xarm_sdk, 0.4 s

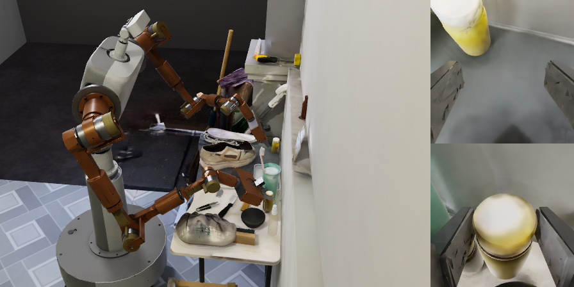R 584 -186 128, 80 28 -53, 33 -94 0, 32. L 575 247 84, 51 10 -86, 21 -98 1, 44. Camera 519 -1561 1300, -9 82 -56, 99 10 0
right.set_servo_cartesian([583.6, -186.1, 128.3, -179.9, -57.7, 19.3])
right.set_gripper_position(321)
left.set_servo_cartesian([575.2, 246.8, 84.2, 179.4, -31.2, 12.4])
left.set_gripper_position(446)

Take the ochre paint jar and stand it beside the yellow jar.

right.set_servo_cartesian([555.9, -176.8, 143.1, -180.3, -57.2, 28.9])
right.set_gripper_position(0)
left.set_servo_cartesian([561.2, 210.4, 109.0, 179.7, -30.1, -4.1])
left.set_gripper_position(553)
